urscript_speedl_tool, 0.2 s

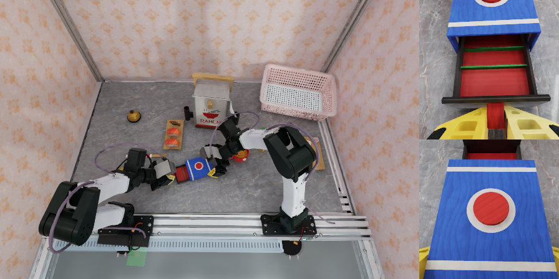R -5 910 407, -73 64 -25, -33 -1 94, 78. L -152 910 358, 71 65 26, 33 2 -95, 12. Camera 939, 1 86 50, 100 -1 0

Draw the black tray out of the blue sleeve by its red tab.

speedl(in_tool([0.000, -0.002, -0.001, 0.00, -0.01, 0.00]), a=5) # right
rq_move(66) # right
speedl(in_tool([-0.037, 0.005, -0.045, -0.01, 0.02, -0.02]), a=5) # left
rq_move(255) # left
